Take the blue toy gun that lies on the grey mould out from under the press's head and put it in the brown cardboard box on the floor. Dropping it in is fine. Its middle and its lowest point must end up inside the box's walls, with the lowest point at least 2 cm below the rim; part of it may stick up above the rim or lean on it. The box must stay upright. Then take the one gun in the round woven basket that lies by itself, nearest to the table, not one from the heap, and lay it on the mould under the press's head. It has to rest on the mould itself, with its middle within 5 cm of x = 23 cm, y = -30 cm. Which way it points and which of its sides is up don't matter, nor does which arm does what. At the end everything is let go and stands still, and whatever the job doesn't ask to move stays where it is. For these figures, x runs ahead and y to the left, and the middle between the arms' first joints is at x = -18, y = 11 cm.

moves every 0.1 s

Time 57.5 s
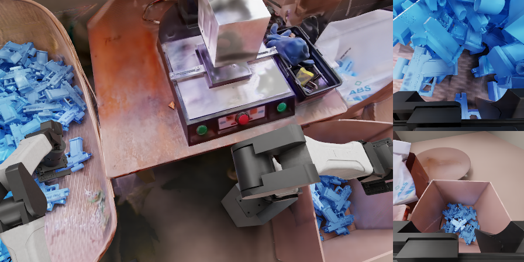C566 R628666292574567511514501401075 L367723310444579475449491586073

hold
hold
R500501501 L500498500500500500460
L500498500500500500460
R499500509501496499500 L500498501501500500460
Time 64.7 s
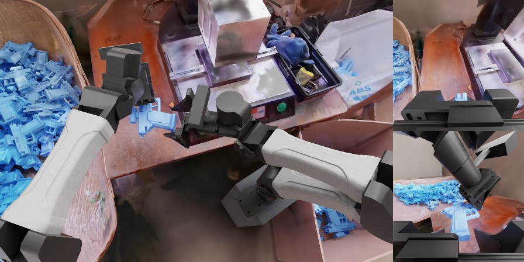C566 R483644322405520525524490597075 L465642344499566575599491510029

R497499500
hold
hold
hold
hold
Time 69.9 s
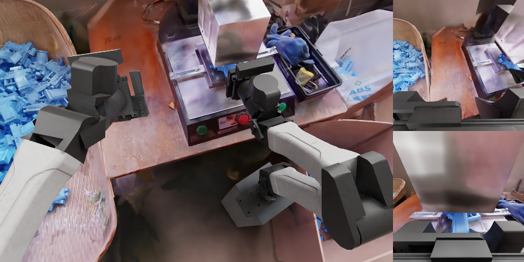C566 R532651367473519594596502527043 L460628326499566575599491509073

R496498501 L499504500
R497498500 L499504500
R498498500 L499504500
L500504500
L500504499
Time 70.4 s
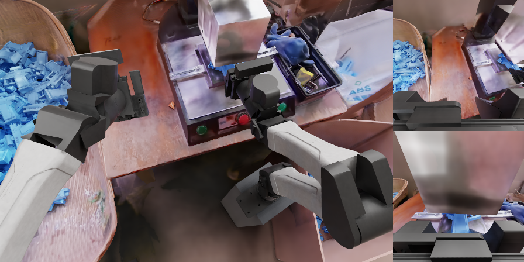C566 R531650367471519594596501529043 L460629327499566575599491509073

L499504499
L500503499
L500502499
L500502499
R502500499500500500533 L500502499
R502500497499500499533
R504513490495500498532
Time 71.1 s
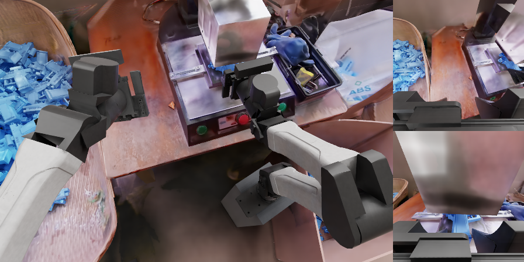C566 R531650367471518594596501529069 L460629327499566575599491510073

R507526484492501497512
R512532476489503496500
R518540469485505494500
R521542457482504493500
R524542450481504493500
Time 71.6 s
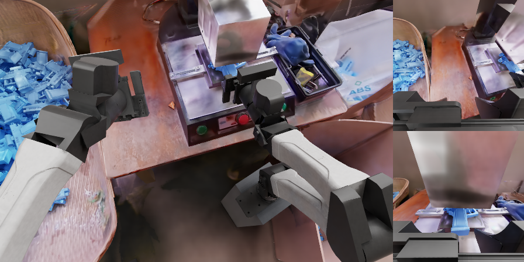C566 R533649361472519594596501529075 L460629327499566575599491510073

R523526449486504494500
R521513452489504496500
R517510462492503497500
R514512471493503497500
R507514483493501498500
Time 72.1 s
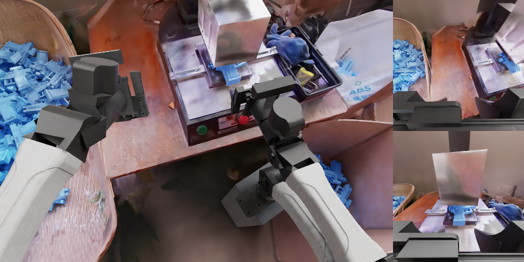C566 R537640348471511595596501529075 L460629326499566575599491510073

R500513492494499499500
R500514496494500498500
R500514497494500498500
R501514497494500498500
R503514497494501499500
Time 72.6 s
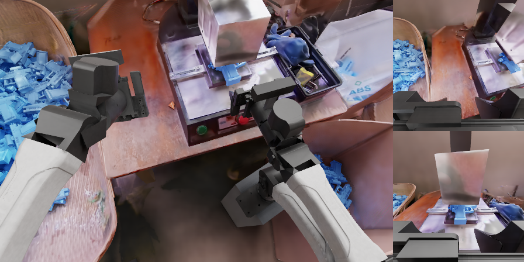C566 R536640347470512595595501530075 L460629326499566575599491510073

R503513497495501499500
R503513497495501499500
R503513497495501499500
R502512497495501499500
R502510498496501499500
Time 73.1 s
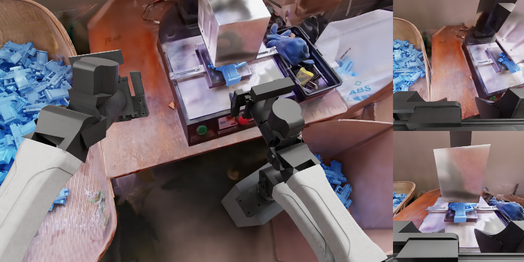C566 R536642347471515594595501530075 L460629326499566575599491510073

R501506499
R501504500
hold
hold
hold
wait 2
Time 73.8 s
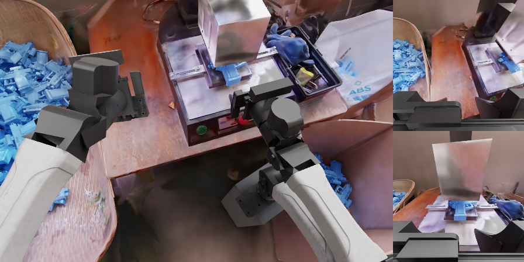C566 R536643347471517594596501530075 L460629326499566575599491510073

hold
hold
hold
hold
hold
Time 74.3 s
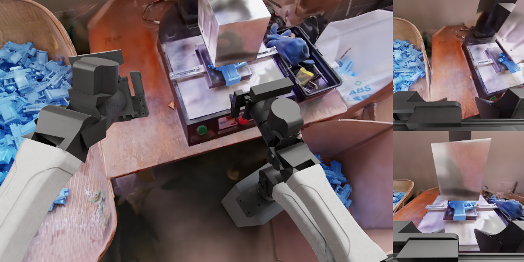C566 R537643347472517594596501529075 L460629326499566575599491510073

hold
hold
hold
hold
hold
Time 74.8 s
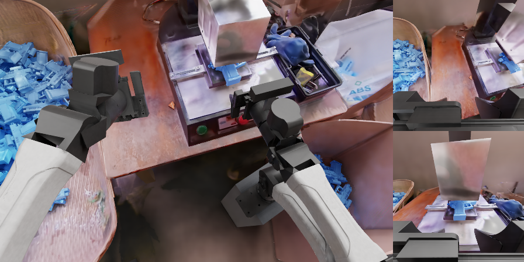C566 R537643347472517594596501529075 L460629326499566575599491510073

done
